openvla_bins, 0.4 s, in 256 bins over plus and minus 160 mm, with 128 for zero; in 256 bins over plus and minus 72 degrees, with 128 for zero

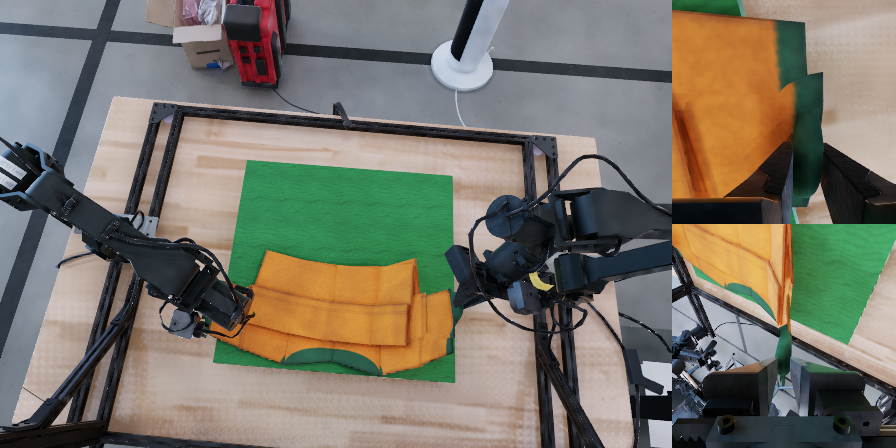R 203 124 727, -54 65 53, 82 25 52, 12. L -239 143 861, -4 32 95, -96 -29 6, 12. Camera 971, 1 -35 -94

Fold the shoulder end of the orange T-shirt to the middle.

151 152 185 131 121 128 0 134 129 129 128 128 128 0
